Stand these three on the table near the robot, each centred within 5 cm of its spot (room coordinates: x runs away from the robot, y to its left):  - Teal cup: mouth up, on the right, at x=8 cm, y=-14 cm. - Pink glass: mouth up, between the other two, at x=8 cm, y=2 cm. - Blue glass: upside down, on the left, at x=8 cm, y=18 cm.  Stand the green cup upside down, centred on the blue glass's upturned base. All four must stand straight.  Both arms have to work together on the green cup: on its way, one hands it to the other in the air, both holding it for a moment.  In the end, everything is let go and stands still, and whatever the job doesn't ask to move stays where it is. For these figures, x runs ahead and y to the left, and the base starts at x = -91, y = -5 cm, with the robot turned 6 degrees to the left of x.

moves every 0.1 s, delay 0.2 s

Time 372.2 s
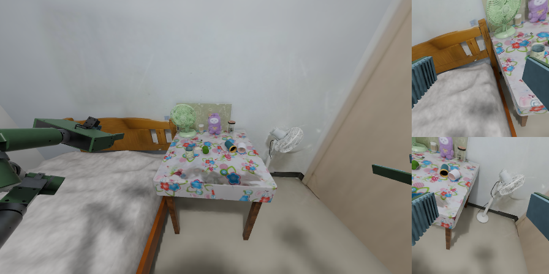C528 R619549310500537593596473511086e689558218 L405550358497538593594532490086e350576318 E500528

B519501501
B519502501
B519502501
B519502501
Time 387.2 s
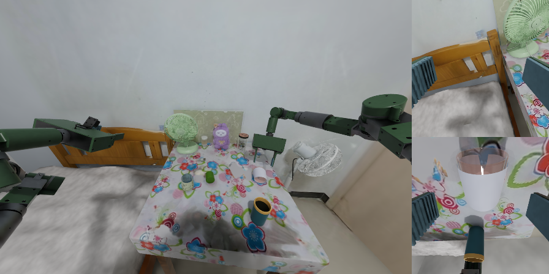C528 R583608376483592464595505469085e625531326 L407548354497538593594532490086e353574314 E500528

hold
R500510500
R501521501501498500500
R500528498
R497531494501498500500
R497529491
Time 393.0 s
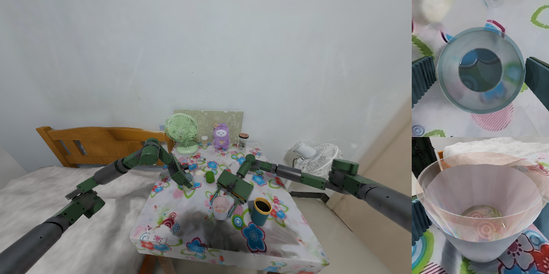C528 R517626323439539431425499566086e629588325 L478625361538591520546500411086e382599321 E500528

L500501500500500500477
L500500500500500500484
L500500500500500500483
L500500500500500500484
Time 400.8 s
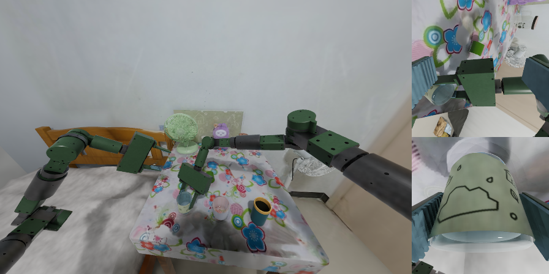C528 R479626329466583455580500440065e577543332 L456585354571561535548421539085e355603305 E500528

R500501500500500500514e502506501
Re503506502
hold
hold
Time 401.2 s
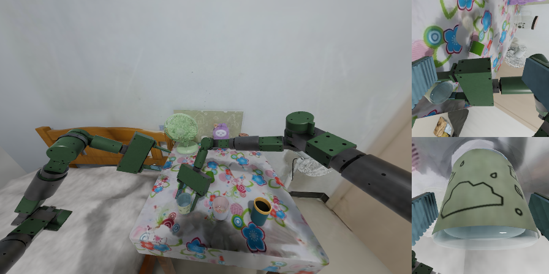C528 R478626329466583455580500440086e577544332 L456585354571561535548421539085e355603305 E500528

hold
R504489505
R507478509
R513469518502499500500
R518464525503497500500
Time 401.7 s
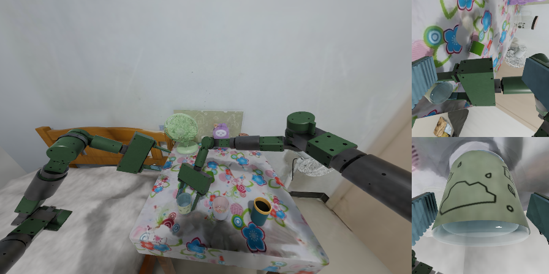C528 R480622330466582455580499440086e578542332 L456585354571561535548421539085e355603305 E500528

R521470529507491498500
R522478531512486497500
R524484533517481495490
R526487535521477494490
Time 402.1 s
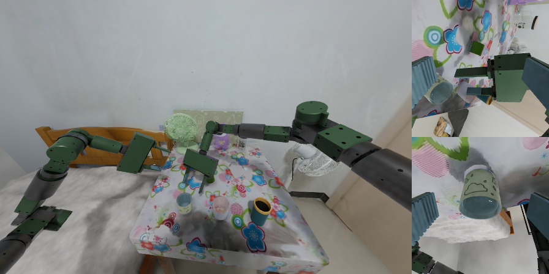C528 R488609343473588460587504451086e578534330 L456585354571561535548421539085e355603305 E500528

R526490537522475494500
R526492537522475494500
R525496536519479495500
R525499535516482496500
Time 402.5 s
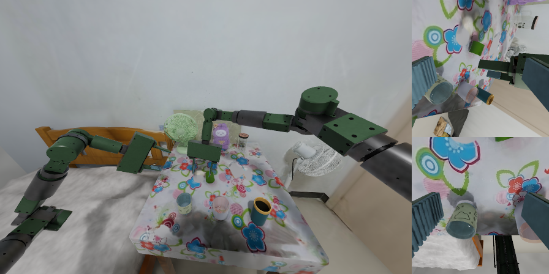C528 R499605358492598484599506488076e575525326 L456585354571561535548421539085e355603305 E500528

R519509528510489497500
R513518519505495498500
R506512509503497499500
R502503502
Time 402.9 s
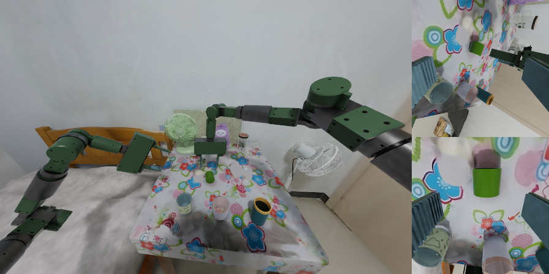C528 R507608371498600500600502508076e577521325 L456585354571561535548421539085e355603305 E500528

hold
hold
hold
R499510501
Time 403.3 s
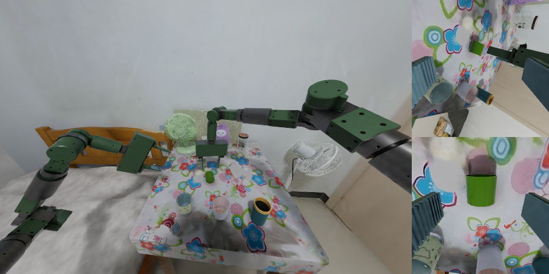C528 R508610371499600501600501509076e578523326 L456585354571561535548421539085e355603305 E500528

R499521501499500501500
R500529500
R500533500
R500532500
R500530500
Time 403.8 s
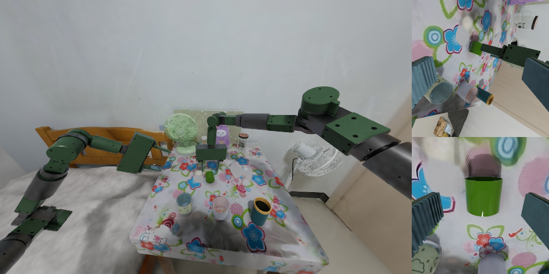C528 R508620372497600501600503509076e578527328 L456585354571561535548421539085e355603305 E500528

R500522500
R499515499
R499508500500501500460
R500503500500501500460
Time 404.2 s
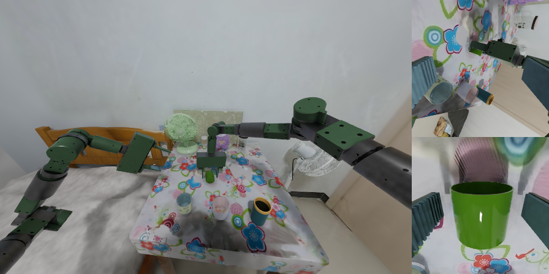C528 R508630372497600501600503509076e578533330 L456585354571561535548421539085e355603305 E500528

R500500500500500500471
R500500500500500500480
R500500500500500500480
R500500500500500500480
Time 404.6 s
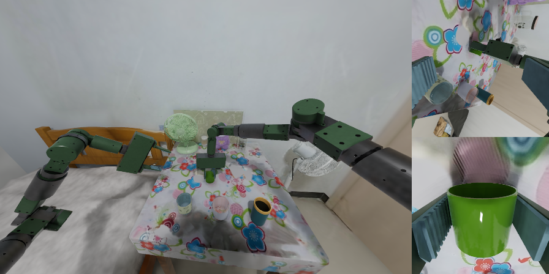C528 R508631372497600501600503508051e577533330 L456585354571561535548421539085e356603305 E500528

R500488500 L512498496499500500491
R500476500 L524496493499500500491
R499470499497504501490 L539494491
R498469498494509502490 L550495489
R496472496490517504490 L545500493
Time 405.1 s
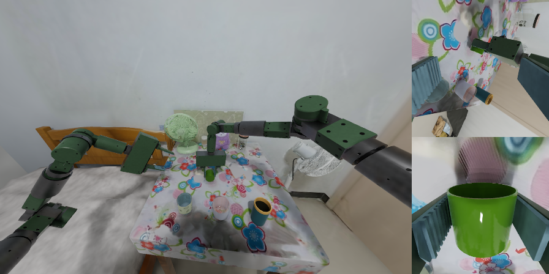C528 R507623371497600499600503506051e577531329 L465585352570562535548422541077e362602309 E500528

R493475494486522505490 L537507498
R491478491482526507490 L519505500
R489480489479530508490 L505501500
R487481487479531508490
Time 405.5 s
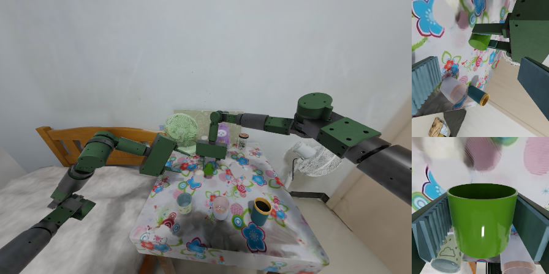C528 R505611369486597481596508472051e578531329 L480586350571562535549422539077e372601316 E500528

R486483487480531507490
R486485487482526507490
R485487486484523506490
R485489486489516504490
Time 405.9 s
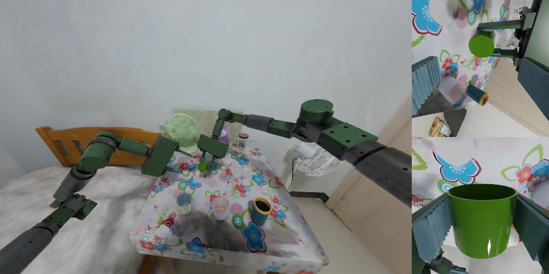C528 R499604363463586464572502431051e584535331 L480586351571562535548422540077e373601316 E500528

R485491486494509503490
R492495492497505501490
R499499498e503505501
Re502505501
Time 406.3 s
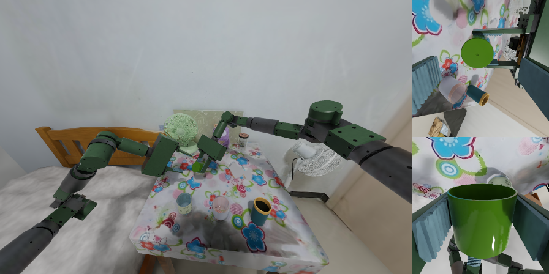C528 R493601357454579461559495420051e590536332 L480586351571562535548422540077e373601316 E500528

hold
hold
hold
L506506504
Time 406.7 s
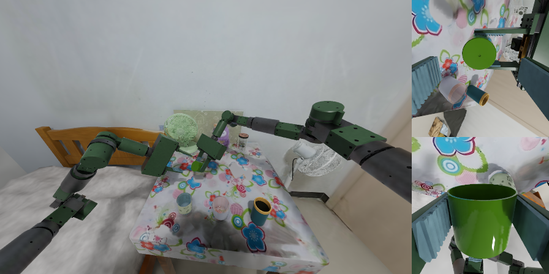C528 R493599358453579462559496419051e591537332 L480586351571562535548422539077e373602316 E500528

L512512507
L517516509
L520518510
L520518509
L518516508
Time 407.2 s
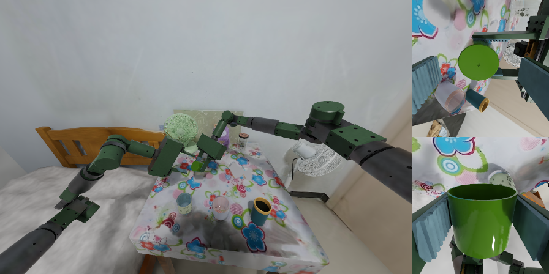C528 R493599358453579462559496419051e591537332 L486592355570561535548422540077e377605316 E500528

L514512506
L510508504
L505504502501500500460
L502501500501500500460
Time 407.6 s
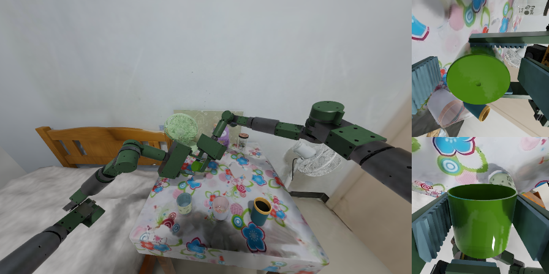C528 R493599358453579462559496419051e591537332 L492597358570562535548422540077e381607316 E500528

L501500500500500500471
L500500500500500500482
L500500500500501500482
L500500500500500500482
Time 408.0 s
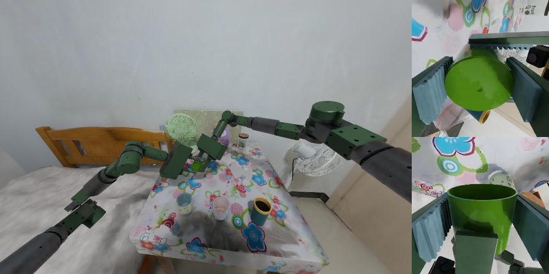C528 R493599358453579462559496419051e591537332 L493597358570561536548422539049e382608316 E500528

hold
hold
hold
hold
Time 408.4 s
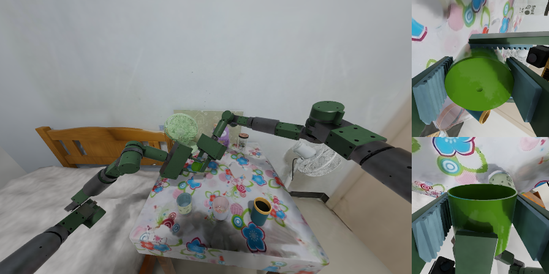C528 R493599358453579462559496419051e591537332 L493597358570561536548422539049e382608316 E500528

R500500500500500500536
R500499500500500500536
R500499500500500500525
R500500500500500500505
R506490505 L492494494
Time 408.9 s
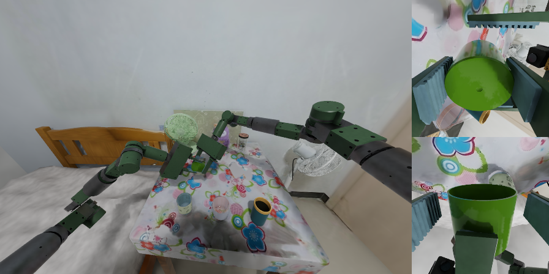C528 R493599358453579462559496419086e591536332 L493597358570561536548422539049e381608316 E500528

R512479510 L484488487499501501490
R522467516 L482492482495503509490
R530458519e506488497 L484496478492504515490
R532468514e515492498 L486501474489506523490
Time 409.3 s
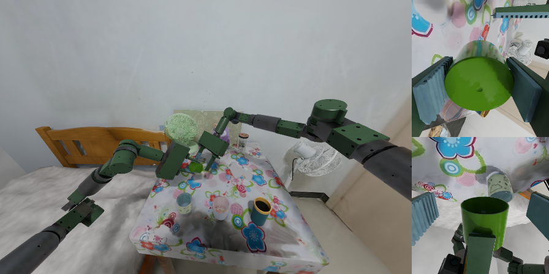C528 R498592361454580461559495419086e592534332 L488595353567567532554426541049e381602319 E500528

R532481507 L488505473486508529490
R518491502 L489506473485509531490
R505498501 L490508472485509532490
L492510473488508527490
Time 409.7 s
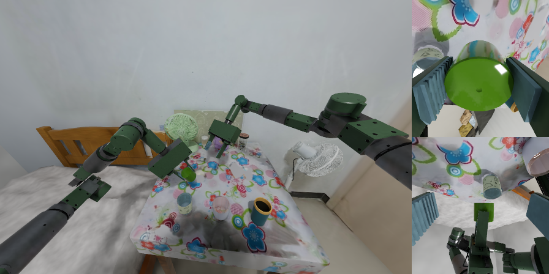C528 R515582366453579462558495418086e600530330 L485597341537592509581463545049e394582328 E500528

L493511476490506521490
L495516483494503512490
L498521489497501505490e498498500
L498514494e495496500
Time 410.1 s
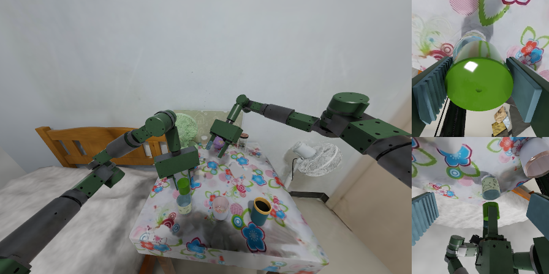C528 R511582366453580462558495419086e598531331 L479602332507600493591497541049e403572333 E500528

L499503499
hold
hold
L500506501501500501490
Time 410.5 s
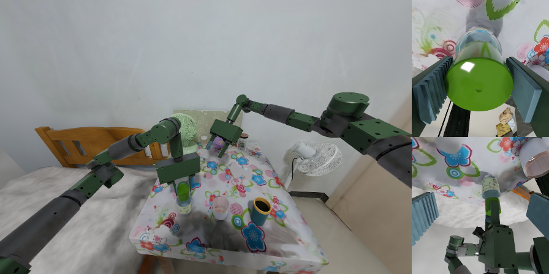C528 R511582366453580462558495419086e598531331 L478606330504599491591500541049e402572333 E500528

L501512502
L501511502
L500509501501500501490e497497500
L500505500501500501528e497494501
L500502500500500500528
